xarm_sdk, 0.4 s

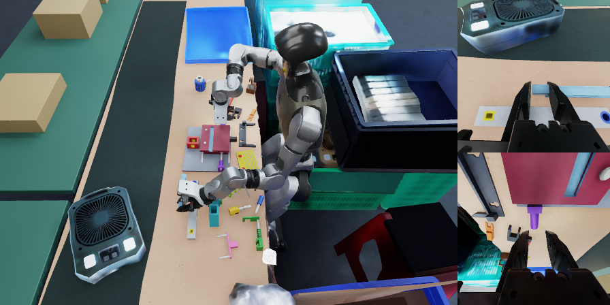R 242 -147 67, -2 -25 -97, 100 -7 0, 25. L 401 246 44, 79 -1 -61, -3 -100 -1, 25. Camera 260 737 948, -3 -61 -79, -100 5 0
right.set_servo_cartesian([242.3, -146.8, 66.7, -179.9, 14.8, 86.2])
right.set_gripper_position(263)
left.set_servo_cartesian([401.0, 246.0, 43.9, -178.8, -52.5, -2.5])
left.set_gripper_position(260)

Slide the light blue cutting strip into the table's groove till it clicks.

right.set_servo_cartesian([246.7, -142.5, 72.6, -180.6, 12.9, 86.0])
right.set_gripper_position(273)
left.set_servo_cartesian([400.6, 246.3, 56.4, -179.8, -52.8, -1.8])
left.set_gripper_position(0)
